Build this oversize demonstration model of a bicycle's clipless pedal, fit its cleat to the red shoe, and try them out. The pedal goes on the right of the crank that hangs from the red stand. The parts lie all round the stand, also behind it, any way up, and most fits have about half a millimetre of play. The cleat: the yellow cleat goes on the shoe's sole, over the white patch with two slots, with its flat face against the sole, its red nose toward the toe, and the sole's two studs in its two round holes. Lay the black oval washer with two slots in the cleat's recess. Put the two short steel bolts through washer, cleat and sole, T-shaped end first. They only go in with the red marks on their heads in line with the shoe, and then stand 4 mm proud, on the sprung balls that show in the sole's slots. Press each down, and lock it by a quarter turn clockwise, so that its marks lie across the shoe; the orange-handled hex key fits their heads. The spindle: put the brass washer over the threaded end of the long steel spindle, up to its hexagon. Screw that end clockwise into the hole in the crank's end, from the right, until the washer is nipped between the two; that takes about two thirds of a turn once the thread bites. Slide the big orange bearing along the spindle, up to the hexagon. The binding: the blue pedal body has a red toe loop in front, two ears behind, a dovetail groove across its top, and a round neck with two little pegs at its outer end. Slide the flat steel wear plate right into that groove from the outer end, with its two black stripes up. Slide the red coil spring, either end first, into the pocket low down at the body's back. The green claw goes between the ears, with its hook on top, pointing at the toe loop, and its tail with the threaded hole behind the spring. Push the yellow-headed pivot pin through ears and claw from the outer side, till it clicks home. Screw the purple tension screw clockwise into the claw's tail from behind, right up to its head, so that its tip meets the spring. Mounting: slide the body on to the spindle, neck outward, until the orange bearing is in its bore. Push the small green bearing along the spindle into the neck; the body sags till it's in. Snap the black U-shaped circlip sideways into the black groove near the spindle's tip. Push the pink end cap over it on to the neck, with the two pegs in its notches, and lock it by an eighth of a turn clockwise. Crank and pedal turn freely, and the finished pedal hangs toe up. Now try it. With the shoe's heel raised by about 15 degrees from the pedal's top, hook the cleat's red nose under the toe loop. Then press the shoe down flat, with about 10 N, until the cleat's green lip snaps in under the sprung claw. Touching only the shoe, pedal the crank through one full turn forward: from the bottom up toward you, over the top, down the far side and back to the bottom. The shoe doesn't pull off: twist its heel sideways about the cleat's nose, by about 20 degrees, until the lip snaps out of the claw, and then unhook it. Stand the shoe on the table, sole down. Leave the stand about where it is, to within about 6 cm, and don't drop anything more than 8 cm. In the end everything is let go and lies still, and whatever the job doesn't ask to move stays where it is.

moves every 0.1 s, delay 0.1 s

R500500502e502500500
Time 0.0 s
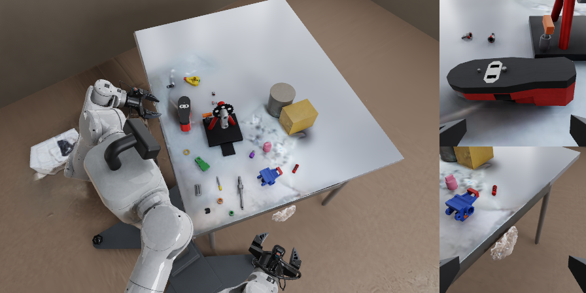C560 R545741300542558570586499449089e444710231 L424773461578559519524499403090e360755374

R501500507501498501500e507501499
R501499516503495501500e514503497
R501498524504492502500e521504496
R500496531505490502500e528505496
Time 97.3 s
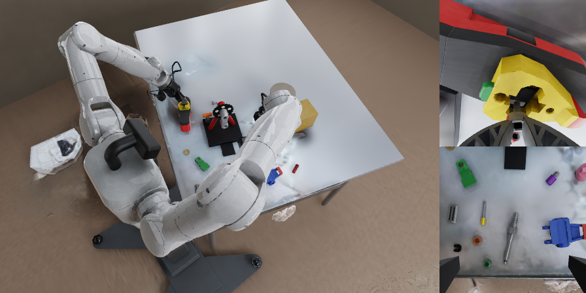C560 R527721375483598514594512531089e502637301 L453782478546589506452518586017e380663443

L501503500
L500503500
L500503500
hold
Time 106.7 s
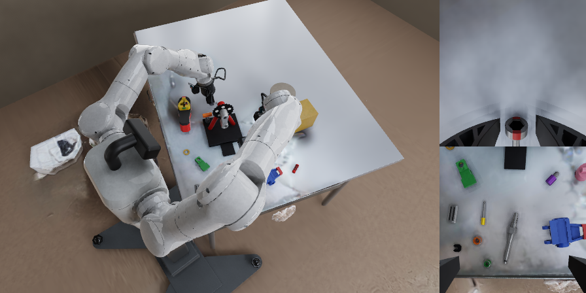C560 R527721375483598514594512531089e502637301 L485800491517599502488500599037e432683446

L501500500500501499462
L501500500500501499462
L500500500500500500477
L499500500500500500484
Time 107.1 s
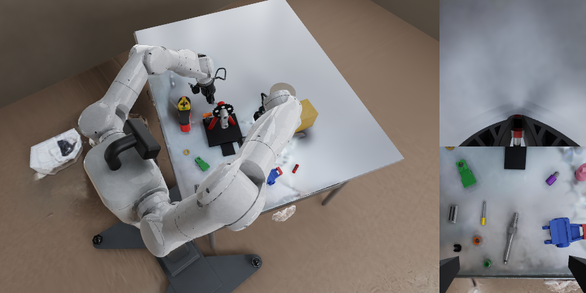C560 R527721375483598514594512531089e502637301 L486800491518598502488500599017e432683446

L499500500500500500484
L499500500500500500484
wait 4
L500496500
L500491500
L501486498500504500490
L501484496500508500490
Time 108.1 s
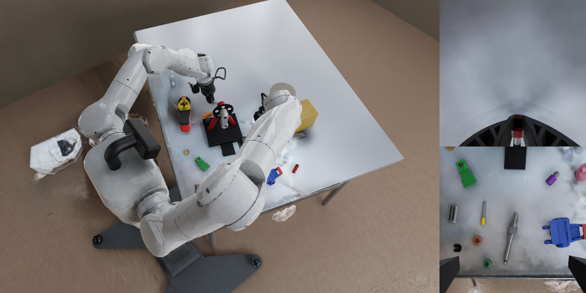C560 R527721375483598514594512531089e502637301 L486798490518598502490500599017e431682446

L502489494500510500490
L502495493501511501490
L502498492500510501490
L502498495500507500490
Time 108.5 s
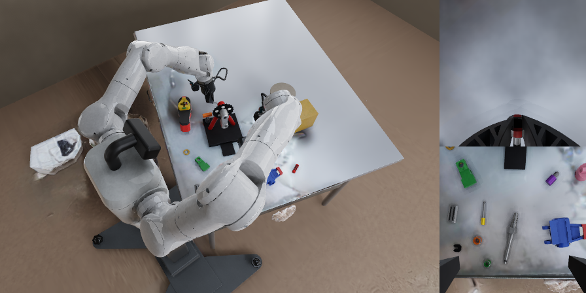C560 R527721375483598514594512531089e502637301 L486795488517599499504500600017e431679445

L501498497500507500490
L501499495500508501490
L502499495501507501490
L502499496501507500490
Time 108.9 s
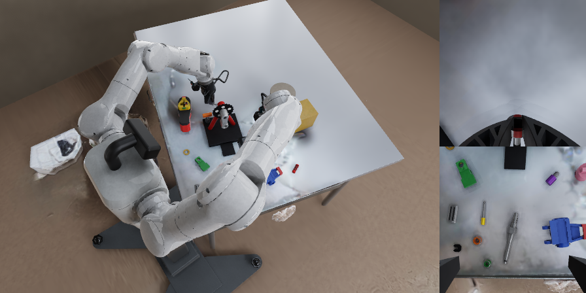C560 R527721375483598514594512531089e502637301 L486795485516599497515501599017e432678444

L501499496500506500490
L500499497500504501490
L501499497500504500490
L502499497500505500490
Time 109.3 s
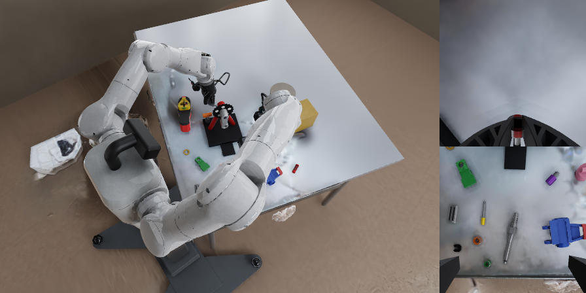C560 R527721375483598514594512531089e502637301 L486795483515599496523501597017e433678444

L501499497500505500490
L501499498500505500490
L500499497500505501490
L501499497500505501490
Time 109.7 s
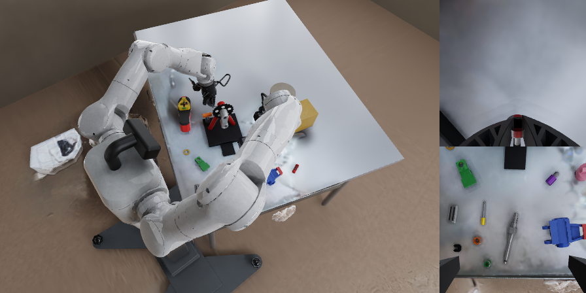C560 R527721375483598514594512531089e502637301 L486795482514599494530501595017e434677443

L502499497500505500490
L501499499501503500490
L500499499500503500490
L501499498500504500490
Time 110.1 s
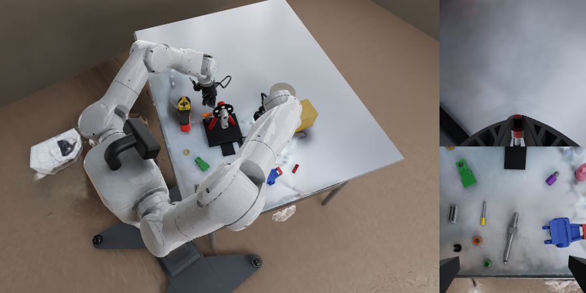C560 R527721375483598514594512531089e502637301 L487795481514599493536501593017e435677443

L501499498501504500490
L501500498
hold
hold
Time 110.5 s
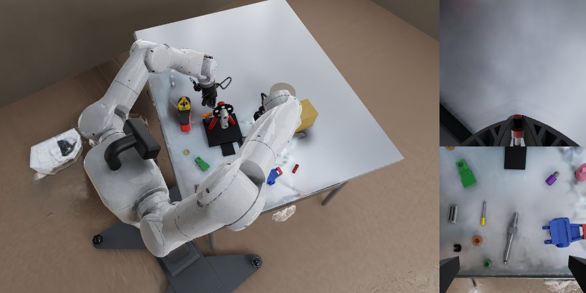C560 R527721375483598514594512531089e502637301 L487795480513599493539501592017e435677443

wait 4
L501501501
L501503501
L500505500
L500506499
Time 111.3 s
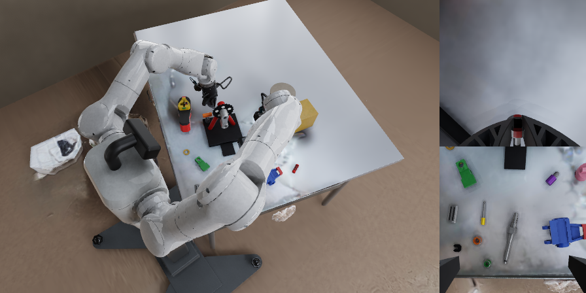C560 R527721375483598514594512531089e502637301 L487795480513599494540500592017e435677443

L500505499
L500505498
L501504498
L501504498
